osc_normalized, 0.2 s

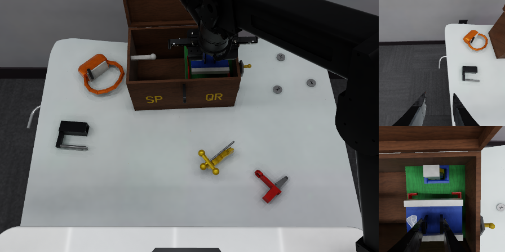R 436 -64 128, 35 -1 -94, -1 -100 0, 25. L 232 373 242, 71 -4 -71, -5 -100 0, 33. Camera 5 2 691, 43 -2 -90, -5 -100 0

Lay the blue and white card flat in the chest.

[0.000, 0.003, -0.001, 0.000, 0.000, 0.000, 0.70, 0.000, 0.000, 0.000, 0.000, 0.000, 0.000, 0.22]
